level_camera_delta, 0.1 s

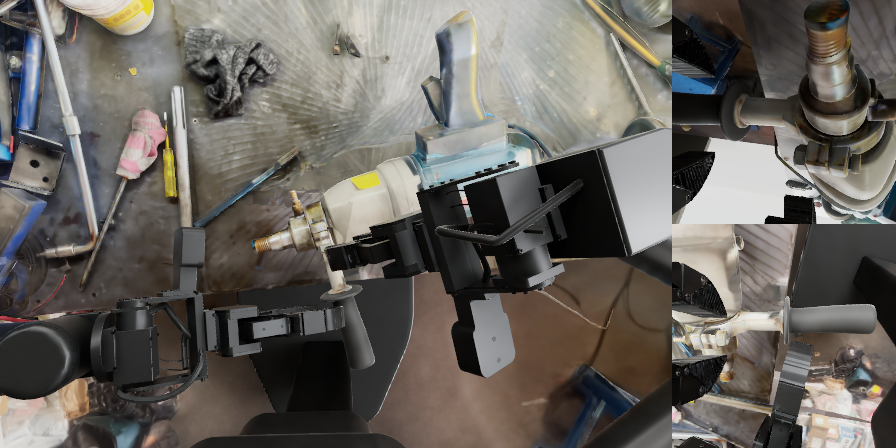R 12 580 -50, -51 85 -15, -81 -53 -25, 34. L -18 646 -145, 86 51 2, 50 -85 16, 67. Camera 716, -1 100 -3, 100 1 0

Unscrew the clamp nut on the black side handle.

R493509496499499500493 L505507500500500500499
